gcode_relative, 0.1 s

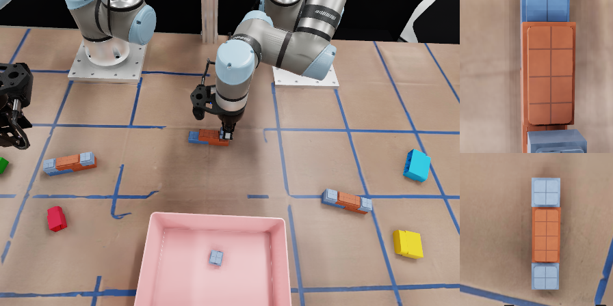R 468 -420 181, 0 0 -100, 97 24 0, 50. L 364 64 57, -12 1 -99, -99 9 12, 32. Camera 812 19 714, -49 6 -87, 2 100 6

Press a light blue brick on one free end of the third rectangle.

T2 G91 G1 X0.0 Y-0.2 Z-1.2 A0.0 B0.0 C0.0 S0.4
